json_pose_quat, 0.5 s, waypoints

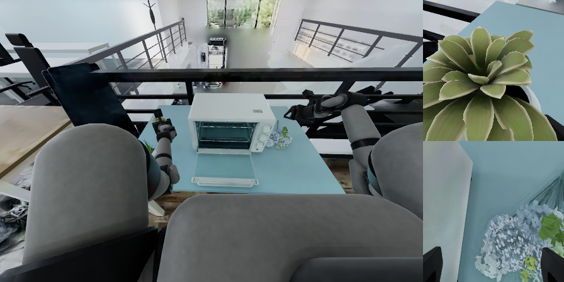R 612 -357 234, 65 23 -72, 6 -96 -26, 62. L 696 385 132, 87 40 -31, 42 -91 0, 60. Base. Camera 60 62 642, 68 1 -73, 0 -100 -1
{"right": {"position": [0.612, -0.357, 0.234], "rotation": [0.132, -0.927, 0.020, -0.349], "gripper": 0.062}, "left": {"position": [0.696, 0.385, 0.132], "rotation": [0.125, -0.789, -0.173, -0.576], "gripper": 0.060}, "base": [0.000, 0.000, 0.000]}

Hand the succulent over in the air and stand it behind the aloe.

{"right": {"position": [0.610, -0.367, 0.201], "rotation": [0.091, -0.937, 0.091, -0.324], "gripper": 0.054}, "left": {"position": [0.696, 0.384, 0.074], "rotation": [0.131, -0.790, -0.184, -0.569], "gripper": 0.055}}
